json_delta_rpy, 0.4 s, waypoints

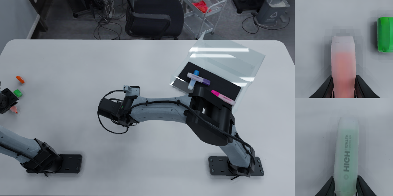R 239 55 38, 61 -5 -79, -5 -100 2, 24. L 242 611 31, 25 31 -92, 76 -65 -1, 24. Camera -91 -9 733, 47 0 -88, 1 -100 0

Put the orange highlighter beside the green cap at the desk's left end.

{"right": {"position": {"x": -3.0, "y": 27.6, "z": -9.3}, "rotation": {"roll": 0.3, "pitch": -1.2, "yaw": 3.1}, "grip": 0.09}, "left": {"position": {"x": 5.1, "y": 6.8, "z": -8.8}, "rotation": {"roll": 0.1, "pitch": -0.8, "yaw": -0.7}, "grip": 0.10}}
